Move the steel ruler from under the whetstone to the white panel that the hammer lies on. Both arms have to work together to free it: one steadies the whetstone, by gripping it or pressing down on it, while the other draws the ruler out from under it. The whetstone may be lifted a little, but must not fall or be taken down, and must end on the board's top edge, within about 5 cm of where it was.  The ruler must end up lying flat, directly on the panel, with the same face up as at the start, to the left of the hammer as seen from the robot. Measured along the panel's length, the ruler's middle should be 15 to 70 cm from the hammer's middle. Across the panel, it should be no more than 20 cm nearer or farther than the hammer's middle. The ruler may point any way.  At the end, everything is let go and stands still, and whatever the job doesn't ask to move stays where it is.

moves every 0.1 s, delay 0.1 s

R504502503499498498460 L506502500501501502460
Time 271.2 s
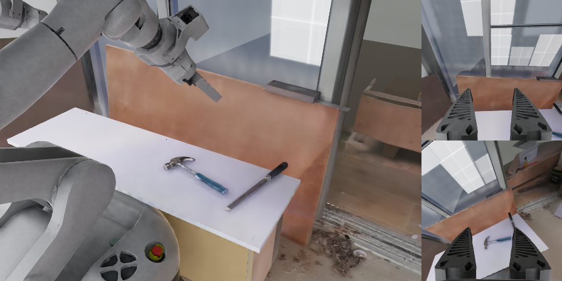C532 R493587447537564568560539430119e410554336 L392571525548535580586500449119e302544387

R508503507497497495460 L512503499503503503460
R514506511495495491460e534507488 L519506499505504505460
R516507515494493489470e544507485 L524506499506505506460
R523508518493491486478 L532508499508507508463
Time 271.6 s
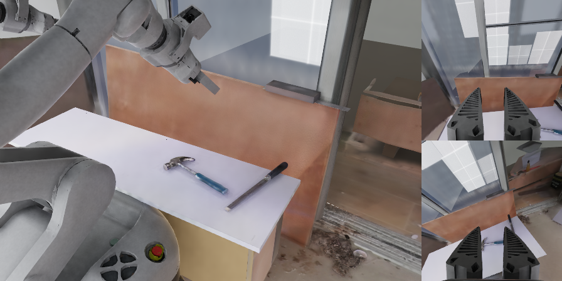C532 R496588450538564566566531432058e417556335 L397573524549535580584507446055e300545391

R525508522493490485500 L537508500510508510487
R525508523492489485500 L540509500511509511500
R525508523492489485500e556503500 L540509500511509511500
R526508523492489484500e557498499 L540510500510509511500
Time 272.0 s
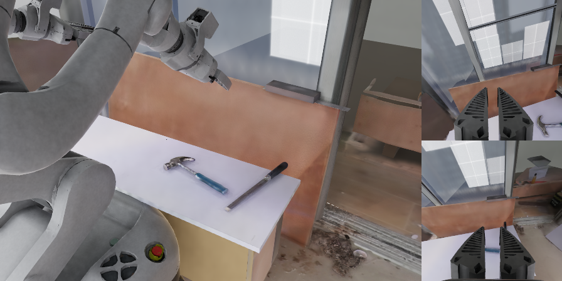C532 R505592458542563565579510439043e436559335 L412576523554531578575525439029e300551403

R528508522492490483500 L540510501510509511500
R526507523492490484500 L540509502511509510500
R527506523492490484500 L539509502511508510500
R528506523492489484500 L539509502511508511500
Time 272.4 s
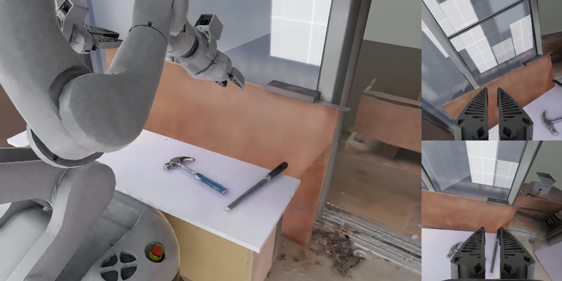C532 R515597466546561564586486451043e455558336 L429581521559529575562544435029e303558419

R528506523493489484500 L539509503511508511500
R528506523493490484500 L539509503511508511500
R528506522492490484500 L539509502511508511500
R530504523493490484500 L539508503511508511500
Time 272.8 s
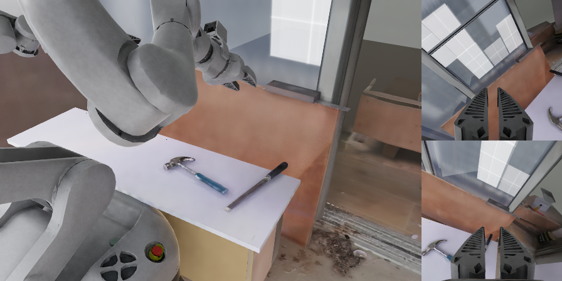C532 R524601474549559564587463467043e471554340 L445585520564528572546561436029e311563433

R530503524493490483500 L539508504511509510500
R530503523493490483500 L539508504510508510500
R531501524493491484500 L540508503511508511500
R532501524493491484500 L540507504511508511500
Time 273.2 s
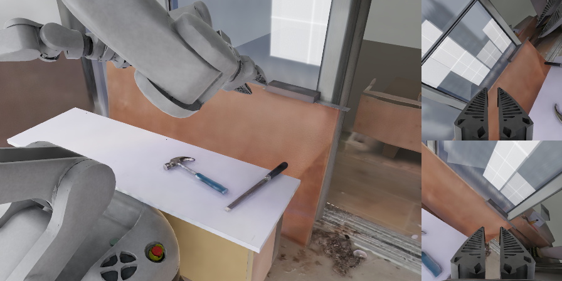C532 R533606482552555565580442485043e484549346 L461590518568528567528575440029e321565445

R532500525493490484500 L540507505511508510500
R532500525494490484500 L540507504511508510500
R532499526494491484500 L540507503511508510500
R530500526493491484500 L540506504511508510500
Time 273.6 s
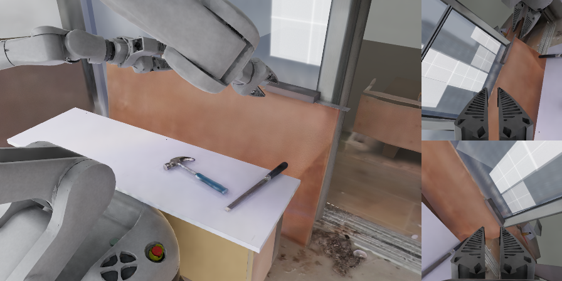C532 R544610492554551567565424506043e492545355 L479596517572529562507587451029e336564458

R530499526494490484500 L541506504510508510500
R530500526494490484500 L543506504511508510500
R530503526493491485500 L545506504511509510500
R531506530494491485500 L544508505510508509500
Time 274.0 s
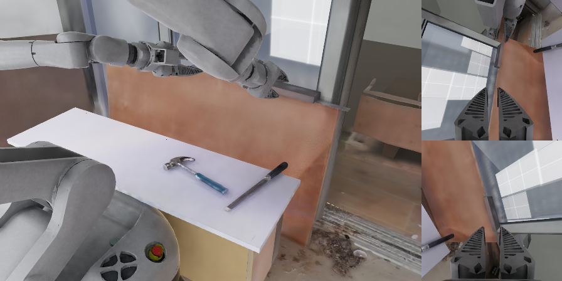C532 R554613499555547569547414521043e495545363 L493600517575532559490592462029e348562465

R532508533494490485500 L544507508509507508500
R529513533495493490500 L537508509506505506500
R526514532498496494500 L530506511504503503500
R518514527500498497500 L523506510
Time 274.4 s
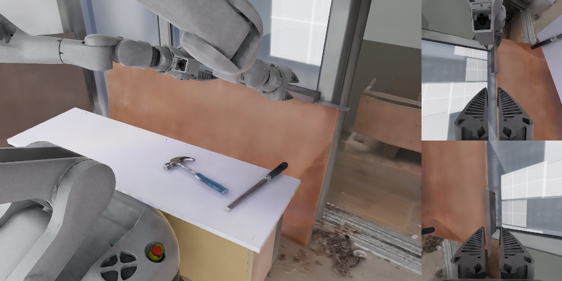C532 R566619510555544571529410533043e495547375 L508605520576534556478594473029e362557470

R512513522 L518507508
R508509518 L514505508
R505508515 L511504508
R502503509 L506502505
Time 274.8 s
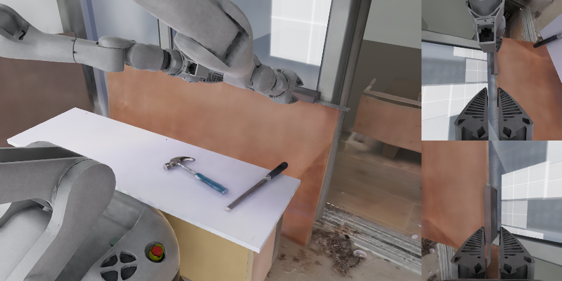C532 R571625517555543571528410533043e491550386 L515608523576534555477594474029e369554471

R499500505 L503500502
R499499502
hold
hold
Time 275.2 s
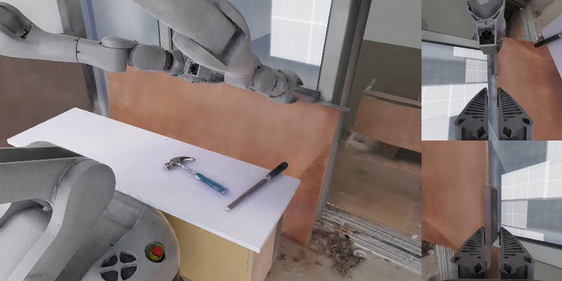C532 R572625518555543572527410533043e490550389 L516608523576534555477594474029e371553471

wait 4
R502504503
R504507505
R504507506
R503506506
R502505506499500499500
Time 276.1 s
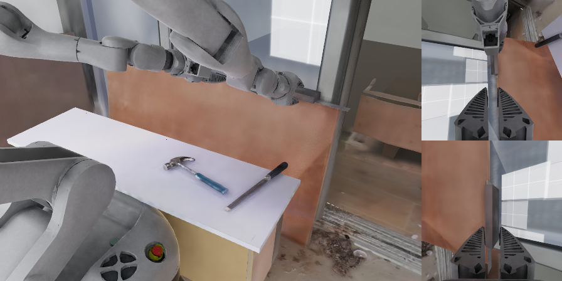C532 R573628520555543572527410533043e489551392 L516608523576534555477594474029e371553471

R502505506
R502504506
R502504504
R501503504
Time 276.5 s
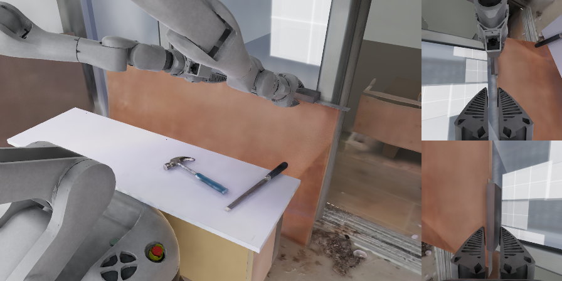C532 R574630522556543571526410534043e486551397 L516608523576534555477594474029e371553471

R502501504
R502499504
R502498504
R502499503
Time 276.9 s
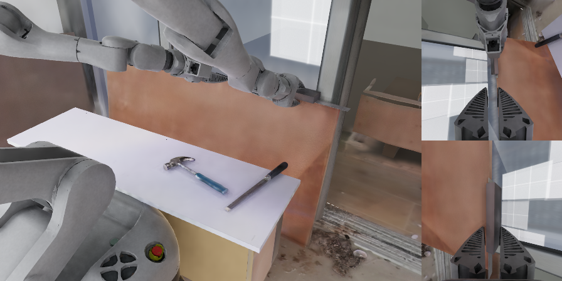C532 R575630523556543571526410534043e485551400 L516608523576534555477594474029e371553471

R501500502500500500495
R500501501500500500495
R500501500500500500492
R502501499500500500492
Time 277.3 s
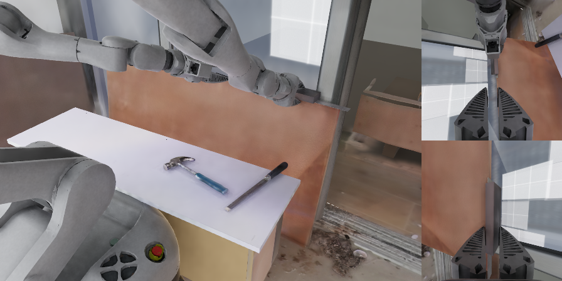C532 R575630524556543571526410534038e485550402 L516608523576534555477594474029e371553471

R503499500500500500492
R504498500500500500492
R503497500500500500492
R502497500500500500493
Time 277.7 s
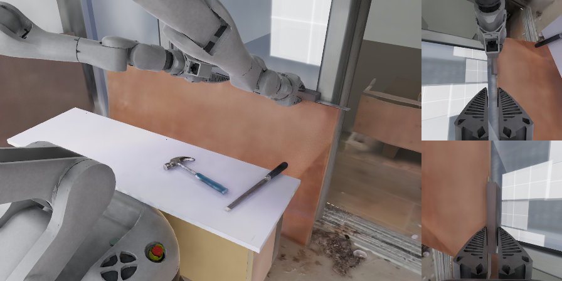C532 R576630524555543571526410534029e485550402 L516608523576534555477594474029e371553471

R502497500500500500492
R502498500500501500492
R503497500500501500495
R503497500500501500495
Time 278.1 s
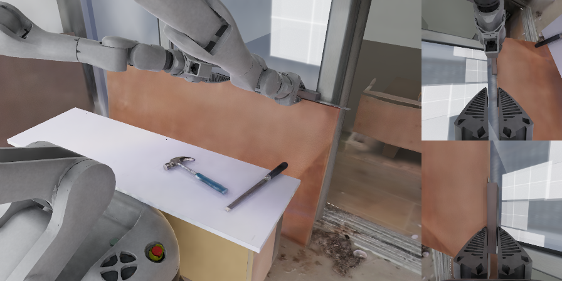C532 R576629524555543572526410534027e485550402 L516608523576534555477594474029e371553471

R503497500500500500506
R503498499
R503498499
R502499499500501500506
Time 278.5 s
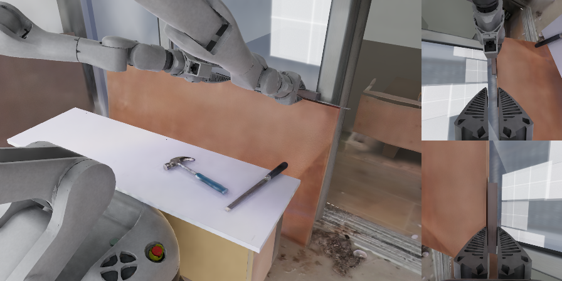C532 R576629524555543572526410534026e485550402 L516608523576534555477594474029e371553471

R502499499
R502499499
R502499499
R502499499
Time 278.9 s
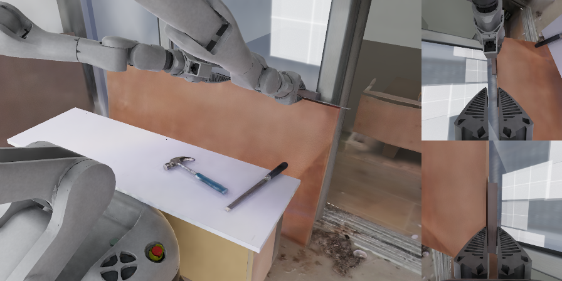C532 R577629524555543571526410534025e485550402 L516608523576534555477594474029e371553471

hold
hold
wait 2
R500499500500500500509
R500499501
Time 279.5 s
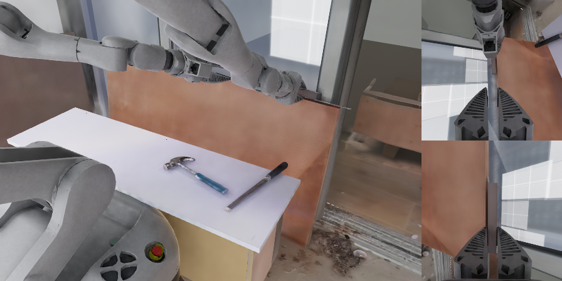C532 R577629524556543571526410534025e485550402 L516608523576534555477594474029e371553471

R501499501
R501498501
R500497502
R500496502
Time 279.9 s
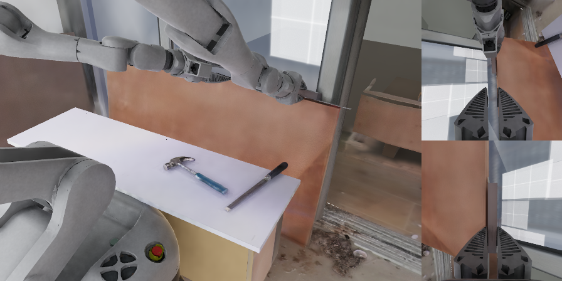C532 R577629524556543571527410534025e486550402 L516608523576534555477594474029e371553471

R501497501
R500498501
hold
hold
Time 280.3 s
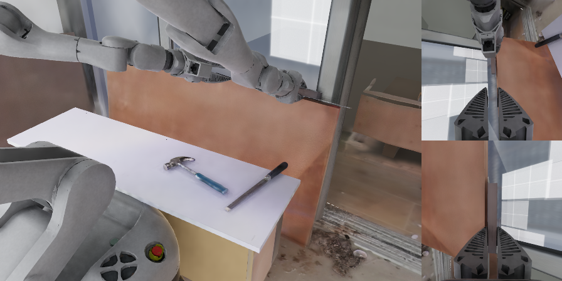C532 R577628524556543571527410534025e486550401 L516608523576534555477594474029e371553471

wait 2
R500497501500500500506 L500502500500500500495
R500494501 L500504500500500500495
R497491499501499500500 L500506499
R495491496 L500507499
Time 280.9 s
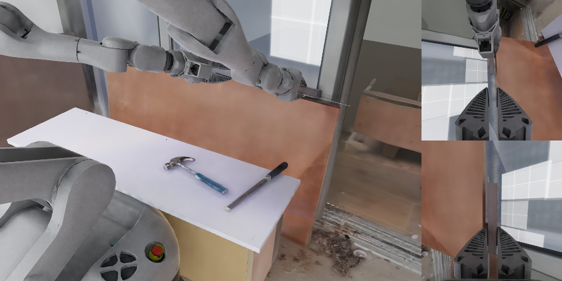C532 R577626525555543572526410533025e487549400 L516609524576533555477594474024e372553471

R491495493501497501500 L499506499
R488498492502495501500 L499506499
R487501492503495501500 L499506499
R485500493503495502500 L499506498
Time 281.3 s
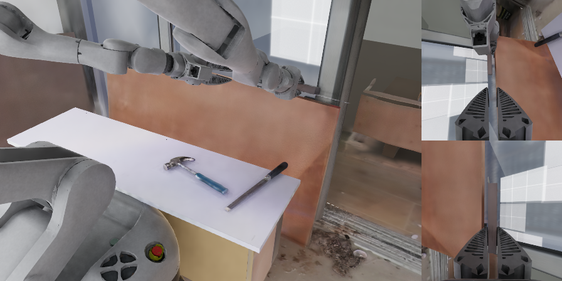C532 R574623523552541575525409533025e490549392 L516611524576533555478594474024e372553470

R484500493503495502500 L499505498
R485499493504494502500 L499505498
R486500493503495502500 L499505498
R487499494503496502500 L499505498
